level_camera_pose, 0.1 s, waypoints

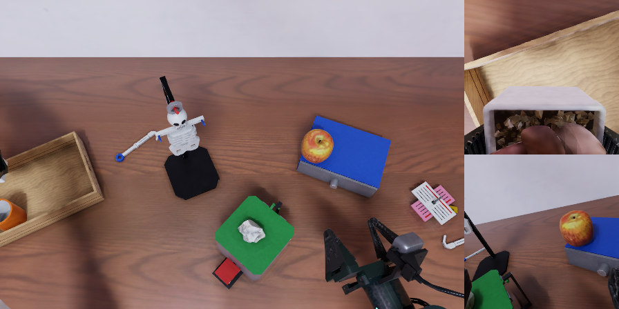R 198 618 160, -33 6 94, 89 34 29, 96. L -510 687 307, -6 96 26, 99 2 14, 50. Camera 803, -1 90 44, 100 1 0
R549655290467506594589534529096 L372672327494596526599502514050

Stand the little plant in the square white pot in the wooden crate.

L369678329497597525599500511038
